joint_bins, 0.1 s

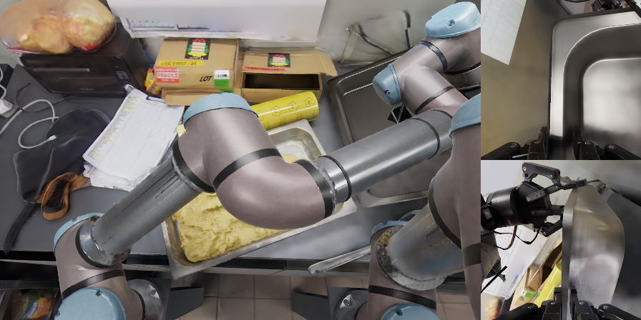R joints -13 -104 132 -53 -45 86, 284 -476 241, 83 47 -31, -6 -47 -88, 11. L joints 28 -32 37 -127 -127 -72, 427 -559 247, -32 -66 -67, -13 74 -66, 30. Camera 81 2 769, 43 4 -90, 4 -100 -3

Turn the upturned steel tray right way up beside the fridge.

128 129 128 128 128 128 0 128 128 129 128 128 128 1
